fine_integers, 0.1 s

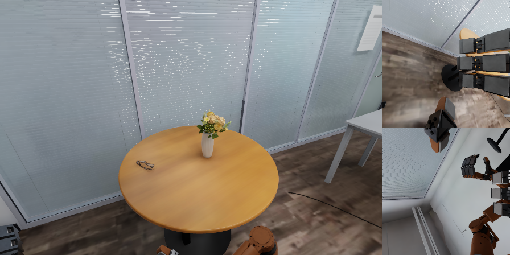R 319 109 236, 68 53 50, 73 -41 -55, 114, tips -129 -30 147, -226 -162 111, -203 -194 109, -176 -221 95. L 345 561 135, 34 13 -93, 93 -18 31, 42, tips -134 60 128, -137 109 127, -111 134 127, -87 159 115. Base. Head 0 28. Camera 76 0 754, 89 0 -46, 0 -100 -2
31878,10875,23649,-11839,121,-16038,11400,-12861,-3005,14727,-22617,-16223,11136,-20297,-19440,10865,-17633,-22118,9509,34465,56092,13542,22671,19253,5301,4150,-13423,6040,12791,-13669,10914,12736,-11071,13410,12703,-8678,15874,11528,0,0,0,-3,4916

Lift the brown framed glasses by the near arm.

31869,10880,23651,-11845,116,-16014,11400,-12881,-2986,14732,-22558,-16189,11189,-20294,-19439,10875,-17609,-22103,9538,34462,56095,13534,22649,19261,5314,4092,-13421,6029,12801,-13661,10907,12736,-11010,13350,12702,-8682,15879,11528,981,291,-116,0,4915
